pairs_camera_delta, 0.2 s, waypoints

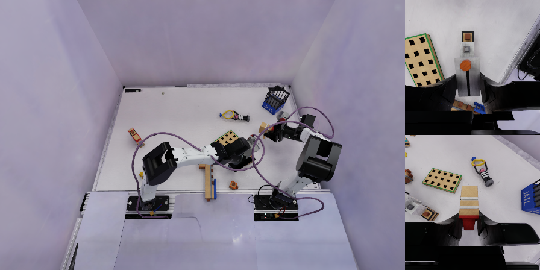R 348 -17 1001, -77 -27 58, 57 -70 43, 31. L 180 138 942, 58 17 80, 44 76 -48, 50. Camera 953, -2 -51 -86

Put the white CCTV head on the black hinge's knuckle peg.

R: position x=+1 y=-1 z=+0 rotation rx=+0.1 ry=-0.1 rz=+0.1 grip=-31 | L: position x=-7 y=-12 z=+6 rotation rx=+2.5 ry=-2.1 rz=-2.2 grip=-41
